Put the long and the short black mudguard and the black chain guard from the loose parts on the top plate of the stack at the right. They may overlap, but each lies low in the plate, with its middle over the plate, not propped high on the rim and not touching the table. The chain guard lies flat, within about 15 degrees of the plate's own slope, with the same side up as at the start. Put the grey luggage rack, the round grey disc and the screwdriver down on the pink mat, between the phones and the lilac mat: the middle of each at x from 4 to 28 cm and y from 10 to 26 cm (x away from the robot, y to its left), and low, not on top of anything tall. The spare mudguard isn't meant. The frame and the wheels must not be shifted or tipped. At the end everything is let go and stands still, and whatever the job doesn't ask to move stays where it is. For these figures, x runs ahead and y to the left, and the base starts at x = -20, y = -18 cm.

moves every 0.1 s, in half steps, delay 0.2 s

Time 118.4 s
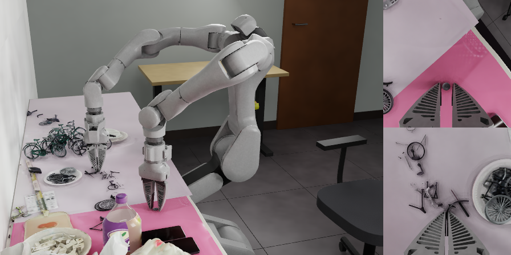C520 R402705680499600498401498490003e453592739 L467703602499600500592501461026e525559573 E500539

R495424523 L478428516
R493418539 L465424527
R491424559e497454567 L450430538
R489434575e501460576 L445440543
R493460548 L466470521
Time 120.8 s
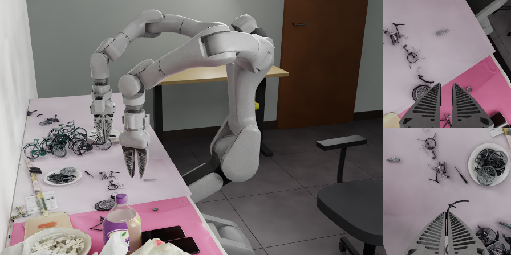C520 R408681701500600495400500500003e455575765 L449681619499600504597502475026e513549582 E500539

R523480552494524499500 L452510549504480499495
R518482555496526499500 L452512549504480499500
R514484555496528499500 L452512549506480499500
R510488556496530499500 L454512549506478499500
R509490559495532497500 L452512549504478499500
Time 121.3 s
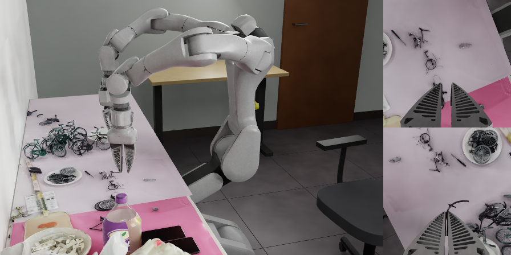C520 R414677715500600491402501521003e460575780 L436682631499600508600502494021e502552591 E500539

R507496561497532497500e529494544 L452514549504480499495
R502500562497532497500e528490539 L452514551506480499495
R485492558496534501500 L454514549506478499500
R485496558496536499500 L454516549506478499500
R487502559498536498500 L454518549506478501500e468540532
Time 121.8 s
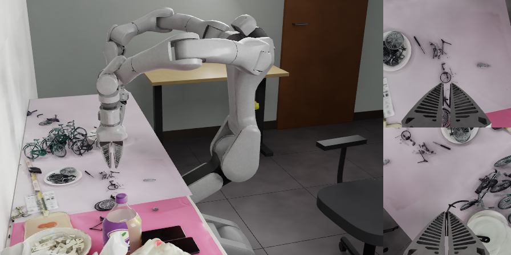C520 R416676730499599489412504547003e467576791 L423683643497599514599501514015e493557599 E500539

R487510557498536498500 L454518549504478501500e470542532
R484514554497534497500e520496521 L458524548504478499500
R482516551497534497500e518490519 L458526550506478499500
R466506543495536503500 L456526549506476501500
R466512543495536503500 L456526549506476501500
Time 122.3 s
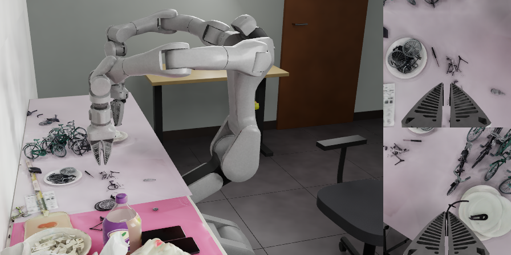C520 R414679745499599488431508572003e471578797 L411685655493598518594501534015e485565608 E500539

R472524543498532500500 L461528546506476501500
R478530534498528498500 L468528540506480501500
R482528525498522500500e502496502 L476526532504484501500
R491518512498512500500e503488503 L488516518502492500500
R479500501497510503500 L492514517502492500500
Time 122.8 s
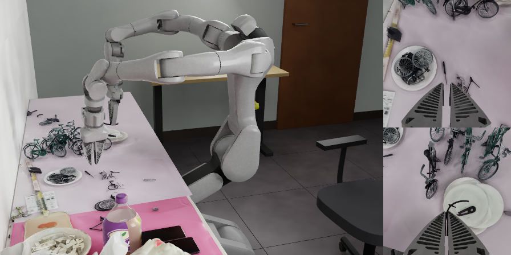C520 R407682754495599487452509587003e474579799 L401689665487597521586501551015e481572617 E500539

R482506500497510503500 L488514518502490500500
R488514509500510502500 L488516516502490500500
R494516507498510500500 L491512514502492502500
R495514505498508500500e497492497 L493510511
R495514503498506500500e497488497 L495512511502496500500
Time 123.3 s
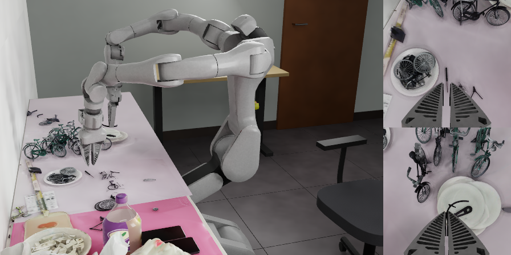C520 R404685757493599487461510591003e474579800 L397692669485597521581500558015e479575622 E500539

R485500495498504502500 L493510511
R487502495498506502500 L493510511502496500500
R492508498500506500500 L493508511502494500500
R498510502 L496508509
R500508500 L499506504
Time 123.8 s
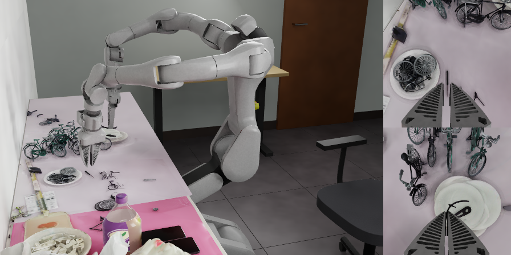C520 R403688759492599486466511594003e474578799 L395694671483596522578500562015e479577623 E500539

R500506498 L499504504
R500504498
R500504498 L502502502
R500504498
hold
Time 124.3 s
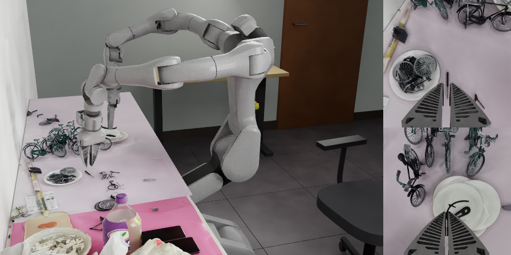C520 R402688759492599487467510594003e474578799 L394694671482596522577500563015e478578624 E500539

hold
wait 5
R498518498 L488524516
R499536496 L479546530
R500538498 L484546527
R502532502 L495534515
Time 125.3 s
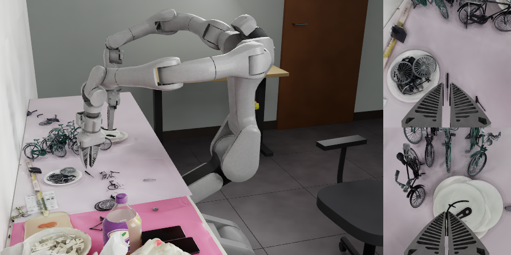C520 R402691758492599486467511594003e473579799 L393698673483596521577500564015e478580627 E500539

R501522504 L498522502
R501518504 L498514500
R501512504 L498508500
R501508504 L498506500
R501506506 L497504497
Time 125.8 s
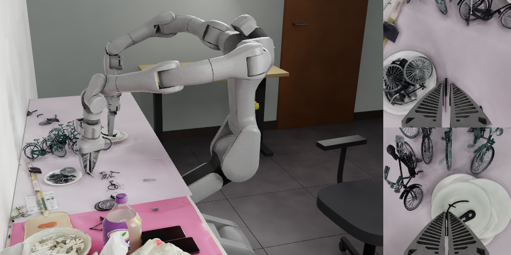C520 R402696758492599486468511594003e473581798 L392704675483596522577499564015e477584634 E500539

R501504506 L497504497
R499502504500500500514 L496504499500502502495
R499502504500500500510 L496504499500502502495
R499502506502500500506 L498504500500502502494
L500502502500502500495
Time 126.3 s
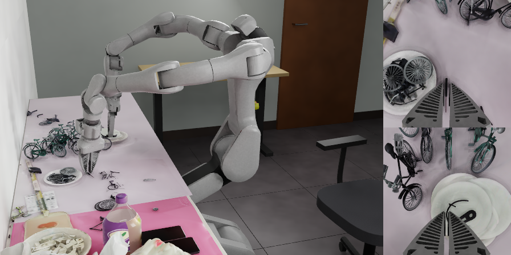C520 R402697758493599485467511594006e473581798 L392704675483596522577500564013e477584634 E500539

L500502500500500500495
hold
hold
hold
R500490498 L500492500500500500505
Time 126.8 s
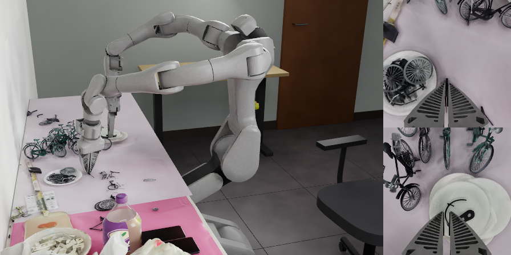C520 R402698759492599486468510594012e473581798 L392704675482596522577500563004e477584633 E500539

R500480498 L500482500
R501456496 L501458496
R501438494 L500438492
R501424476 L509426477
R503418460 L522422468
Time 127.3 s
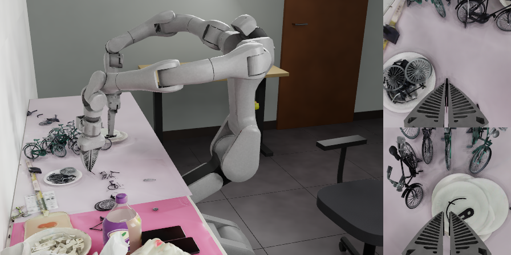C520 R403695758493599487468510594012e473580798 L393701676483596522577499563004e477582632 E500539

R505424442 L536430451
R505434431 L544438440
R503462458 L526464457
R495482487 L505486479
R498494500 L499496496
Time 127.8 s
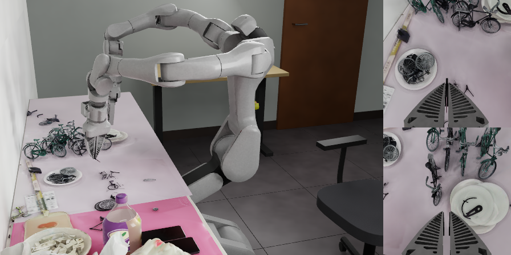C520 R405677746493599486468511594012e472572797 L401684668483596522578499563004e482573613 E500539

R498496500 L498496498
R498496500 L498496498
R498496500 L498496500
R498496500 L498498500
hold
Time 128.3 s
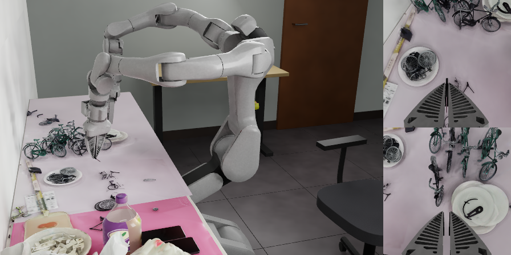C520 R405676746493599486467510594012e472571797 L401683666482596522577500563004e483572611 E500539

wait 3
R506500483500494502500 L513500489500508500500
R514498464500490502500 L527500480500514500500
R516496446501484504500 L534498469500518502500
R517494432501478504500 L541498464500522502500
R517494424501474504500 L545496463500524502500
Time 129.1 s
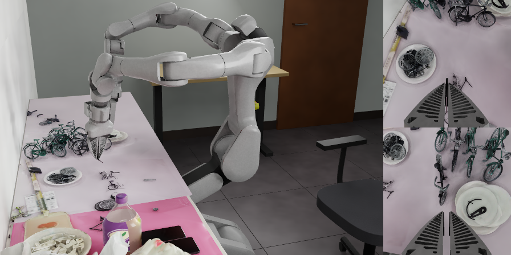C520 R407676742493599486463510592012e472570796 L406683663484596523581499558004e485571607 E500539

R517496426503474505500 L543494463502524502500
R519502426503474505500 L543494463502522502500
R519502426503472505500 L545494463502522502500
R519504424503470503500 L545494463502522502500
R519504424504470501500 L545496463500522502500
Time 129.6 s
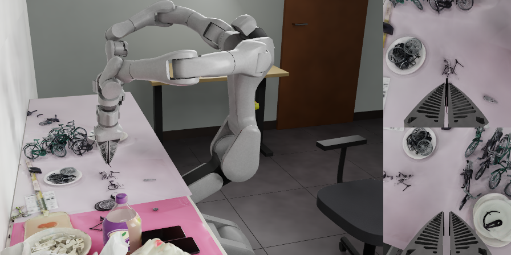C520 R411675726492599487446507584012e468568791 L417684655489596525590500543004e492567596 E500539

R519508426504470501500 L545496463500522500500
R516508428506468501500 L547496465502522500500
R516508428506466501500 L545496465502522502500
R517508426506466501500 L549498464502522502500
R518510428506466501500 L549498464502522500500
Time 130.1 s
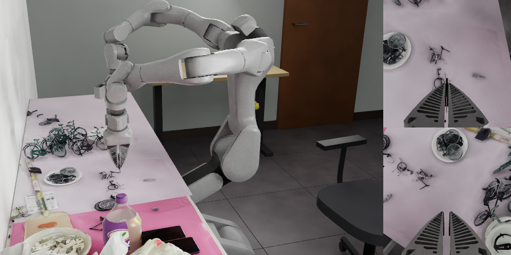C520 R416675707493599488424502565012e460566777 L431684645494596527597499523004e502564585 E500539

R517512426506466501500 L549498464502522500500
R515512425506464501500 L547498465500524502500
R515512425506464501500 L547498465500524502500
R517514424506464501500e491494424 L549500466502522500500e545510471
R515514423505462503500e495490421 L549500464502522500500
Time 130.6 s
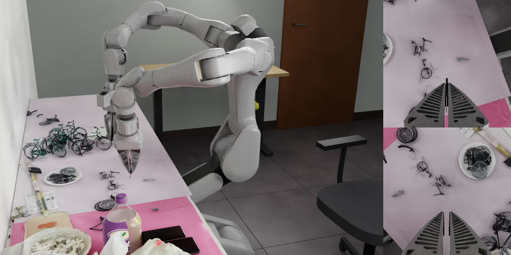C520 R418676691494599491409498542012e455567762 L442684636499596527600499506004e511563578 E500539

R507512424505460505500 L553506465502524500500
R507510424505462505500 L553506465500524500500
R509516424505462505500 L551504464500524500500
R513520425505460503500 L551504464500524500500
R513522425505460503500 L551506464502524500500
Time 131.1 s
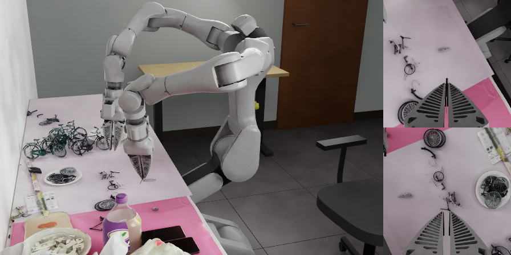C520 R420679673493600493401494510012e454566744 L455685627504596527599499486004e522565572 E500539

R511522425503460505500 L551508464502524500500
R513522425503460507500 L552510462500524500500e533494491
R513524425503460507500 L550510460500524502500e528490494
R513526425501460504500 L536500459499526504500
R512526427501460504500 L535502463501526504500
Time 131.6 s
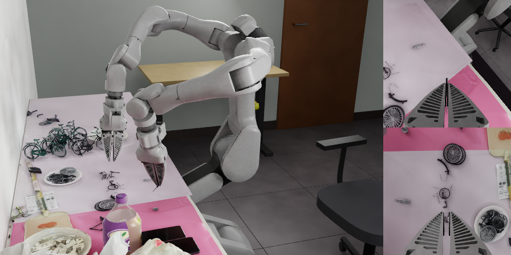C520 R422683654489599494405488472012e457568727 L471688617512596526593498464004e531567568 E500539

R514528427501460506500 L548512462500526502500
R516530428499462506500e509548467 L552514462500528500500
R517530434497466503500e505552477 L547516465500526500500e511496498
R523530442496472499500 L540516470500524500500e504490501
R521524451498476500500 L514502474499520504500
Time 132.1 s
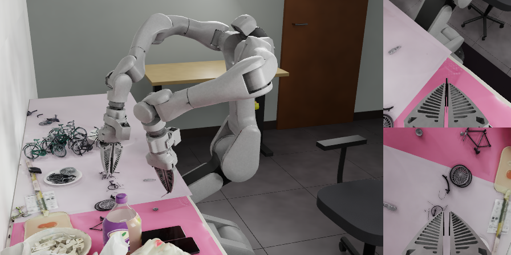C520 R422688637485598490420482442012e460574717 L482691608517596523583499444004e538568567 E500539

R514514473500486500500 L507502485500512502500
R511514480500490500500 L513506489500510500500
R507514479498488502500e500530498 L517510487500510500500
R509516479498488502500e500532500 L519510488500510500500e490482506
R514516483498492498500 L516510491500510500500e484476507
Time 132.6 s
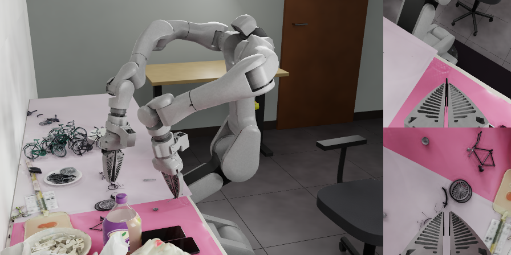C520 R424691628485598487431480431012e462580713 L487692603519596521575500434004e538567567 E500539

R512512484498494498500 L489492485499510506500
R510508482498494500500 L498498489500508502500
R510508484498494500500 L508504494500506500500e486482507
R507508485498494500500 L510508494500506500500e482476508
R505508487498494500500e500524500 L496498489499508504500
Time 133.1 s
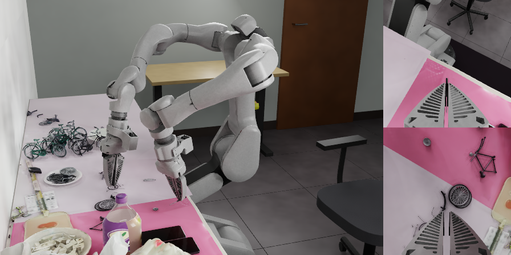C520 R426694625486598485435479427012e462584713 L491694601520596520571500430004e537564568 E500539

R505508489e500526502 L500500492500506502500
R510508494 L503502497
R505504497 Le491492504
R503500497 L504502499e491492504
R503500497
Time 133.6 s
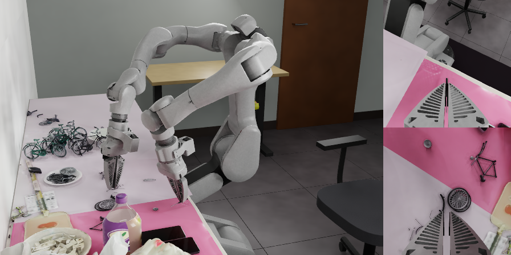C520 R426695623486598484438479425012e462587713 L491695600520596520569500428004e535562569 E500539

R503500497
hold
hold
hold
hold
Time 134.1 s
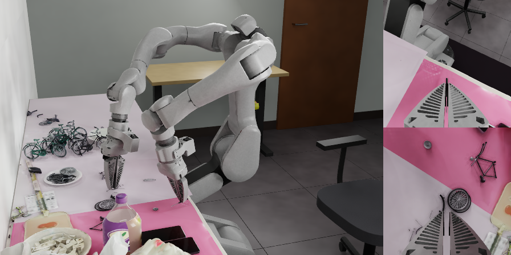C520 R426695622486598483438479425012e462587713 L491695600520596520569500428004e534561569 E500539

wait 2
R510524494500488500500 L498518500
R519546488500476500500 L498536500
R520550494500484500500 L504538501
R511540498 L504532501
R503528503e504532501 L500524498
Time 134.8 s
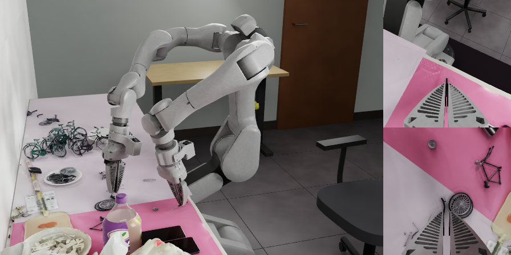C520 R428699621488598482444478420012e462590713 L491699600520596520568501427004e532562570 E500539

R501520504e503530503 L500518498
R505514503 L500512498
R505510503 L498508498
R502504500 L498506498
L498504500
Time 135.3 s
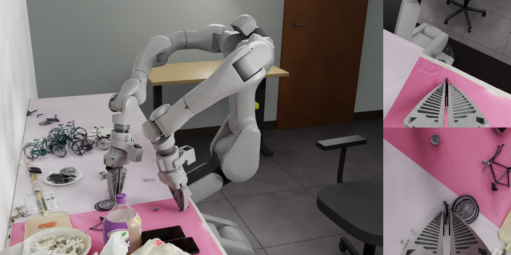C520 R429704621488598482445478419012e463596713 L491703600521596520568500427004e529563570 E500539

R500502498500498500495
R500502498500498500495
R502502498500498498495e502514500 L498502500498500500514
R502502500500500498495e502514500 L498502500500500500510
R504504501 L500500500500500500506
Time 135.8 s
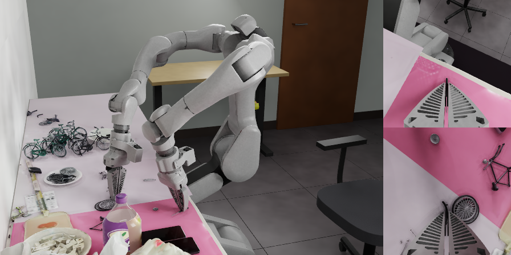C520 R428705621488598482445478419005e463596713 L491704600521596519569500427005e529563570 E500539

R502502500
hold
R500502500500500500505
R500490500 L500490500
R502480500 L500480500
R499456504 L499458506
R493434505 L498440510
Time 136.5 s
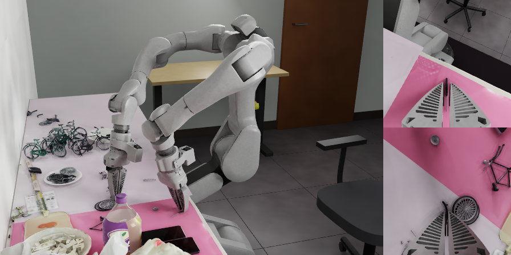C520 R429704621488598482445479419004e463596714 L491703600521596519568500427013e529563570 E500539

R487422522 L484428525
R483418537e471452547 L475424539
R477422556e469454565 L466430552
R472432568 L462438559
R476456544 L477466538e475466519
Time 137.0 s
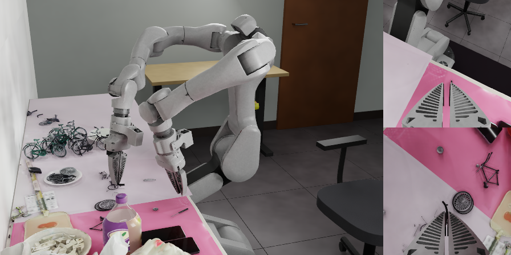C520 R429690626489598482445479419004e458587720 L489688605521596519568500427013e533557570 E500539

R485476513 L493490511e487480511
R497490497 L498498502
R497492495 L497498503
R497492495 L497498503
R497492495 L497498503
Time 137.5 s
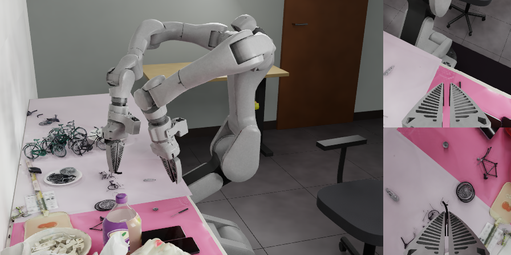C520 R426684634489598482445479419004e455582729 L485682611521596518568499427013e530552573 E500539

R496494499
R496496499
R496496499
hold
hold
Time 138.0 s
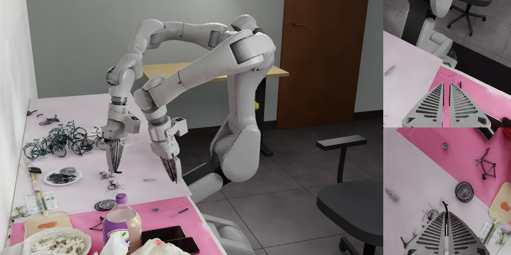C520 R426683634489598482445479419004e455581729 L485682611521596519568500427013e530551573 E500539

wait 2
R502498519 L496502507500502502500
R504494538 L491502514498504502500
R503492558498502502500 L487500520498508502500
R502494570 L488502524498510502500
R502496580 L490504526498512502500
R500494580500502500500 L490504526497512503500
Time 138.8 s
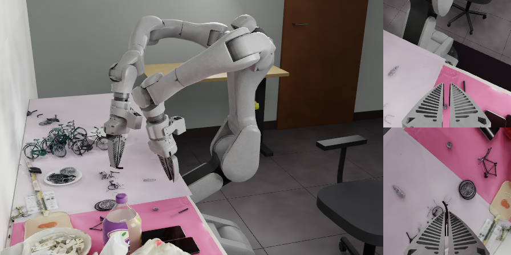C520 R427681639488597480445477419004e453579735 L482681613519596518567500426013e527550574 E500539

R500494580e499494584 L488504526497510503500
R501494578498502500500e504498583 L486504524495510503500e465480527
R502496574 L486506524496510501500e462478530
R499496578 L486502524498510502500
R499496576498500500500 L486502526498510502500
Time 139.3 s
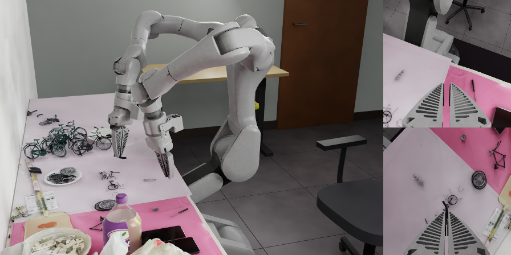C520 R428679659487597479445476420004e453575756 L478682621518597514560500420013e520547579 E500539

R497496575 L486504526497510503500
R497496575498498500500 L488506528497510503500
R497496575 L488506526498510502500
R497496575498498500500e532512577 L489506522498510502505
R495498575e537518574 L487508522497510503505
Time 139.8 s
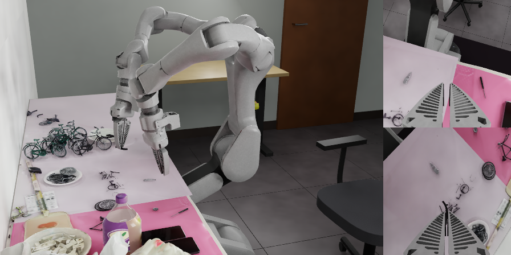C520 R426677677487597478446474420004e458573774 L474682627516598511554501416013e514545584 E500539

R500502574498498498500 L486508524497510503500
R499504576500496498500 L486508526497510503500
R496500573 L486508524497510503500
R494500572498496500500 L486508524497510503500
R494502572e549526556 L486508524497512503500
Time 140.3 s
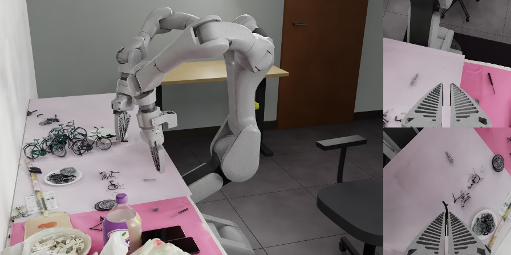C520 R424676695487596477448473419004e467576791 L470683634514599508548501412017e508544589 E500539

R492504572498498498500 L486508524497512503500
R492506570498496498500 L484510523497510503500
R489508573 L484510523497510503500
R487508573498498500500 L484510523497510503505
R486510573498498500500 L483510523497510503505
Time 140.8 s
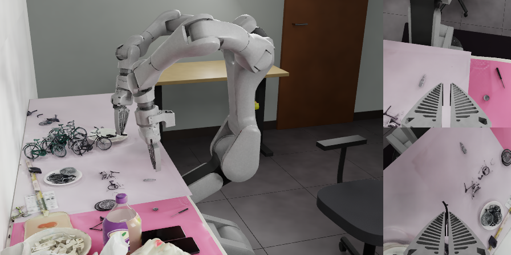C520 R421676712487596475451472417004e478580803 L466684640511599506540501409017e503544594 E500539

R484512572498498498500 L483512523497510503500
R482512572498496498500 L485512521497510503500
R482514570 L485514521497510503500
R483516568498498500500 L483514523499510504500
R481518567 L484514523499512504500
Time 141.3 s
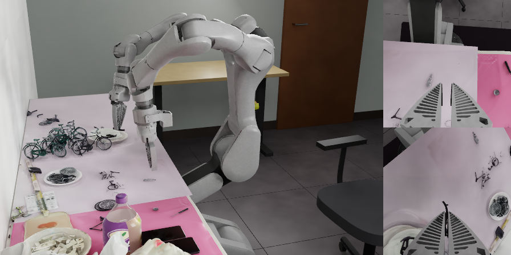C520 R415677730488596474454471416004e486584809 L462686646509600503533500406021e498545600 E500539

R481520567498498500500 L484514523499512506500
R479526565 L486516524497512503500
R479528565497498497500 L486516524497510503500
R478530563496500499500 L487518522499512504500e483520511
R476532560 L487518522499512506500e486520507
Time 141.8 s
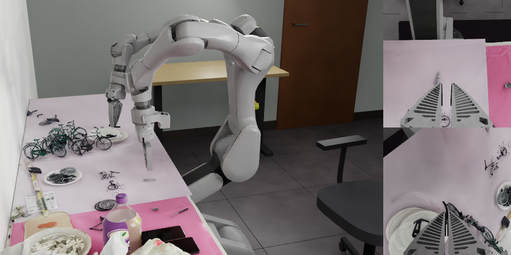C520 R408680746487595472456469416004e489587811 L458689652505600501525500403021e494546605 E500539

R476530552496502499500 L492520517499510504500
R478528542 L493518513497510503500
R482524535 L493514513500508502500
R486522526498500500500 L493512513500506502500
R489518520 L494510509500506502500
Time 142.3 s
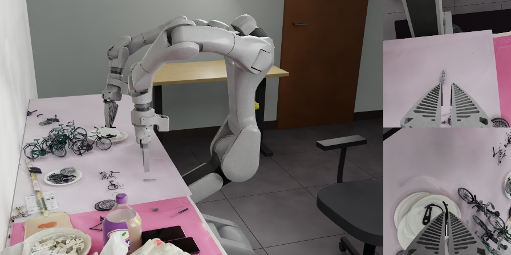C520 R400686759485594469455466417004e487588809 L454693656501600500518500402021e491549608 E500539

R494518517498502500500 L496508507500506502500
R495514511e493490496 L497508505
R500512508e491488496 L497506505
R492500506 L497506503500504502500
R493504505 L497506503
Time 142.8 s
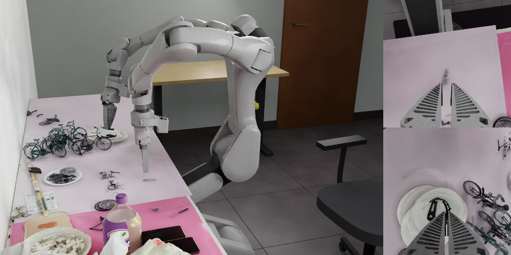C520 R398689764485594468455465418004e485588808 L453694658500600500515500401021e489551609 E500539

R500512508498500500500 L499506504
R504516509 L499506504
R505514507 L497504503500504502500
R505510503 L498502502
R506508499
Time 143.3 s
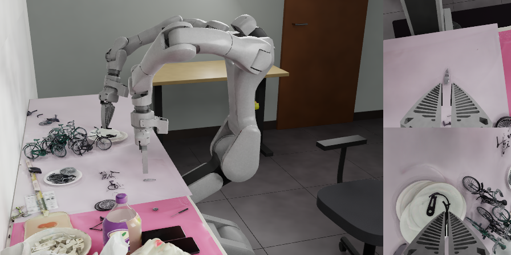C520 R395689765483593467455463419004e483587807 L453695659500600500513500401021e489551610 E500539

R506508499
R506506499
R506504501
R504504501
R504504501
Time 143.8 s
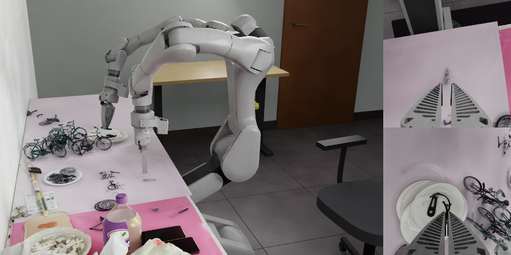C520 R395690766484593467455463419004e483587807 L453695659499600500512500401021e489552610 E500539

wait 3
R505518497 L510522502
R507536495 L521546505
R507540497 L520546502
R504532499 L510536500
R502522500 L502524498
R499516504 L498516498
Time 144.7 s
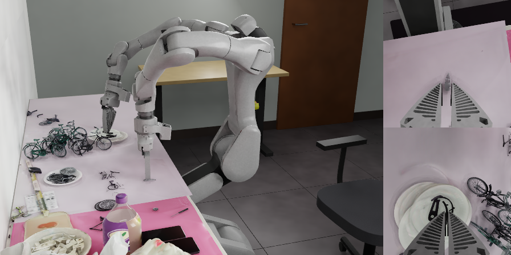C520 R396696765484593467455463419004e483589807 L455702660499600500512500401021e487555611 E500539

R497512503 L497508497
R497508503 L497506497
R497506503 L498504498
R497504503 L499504496
R497502503500502500514 L499504496500500500495
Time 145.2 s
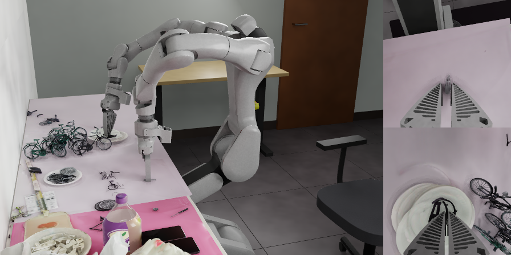C520 R397699765484593467455463418004e482589806 L456705660499600500512500401021e486557611 E500539

R497500503500502500508e497490497 L499504496500500500495
R497500503e497490497 L499502496500500500490e499508496
R492494500 L501500496498500500493
R494494501 L501500496500502500494
R496496501 L501500496500500500494
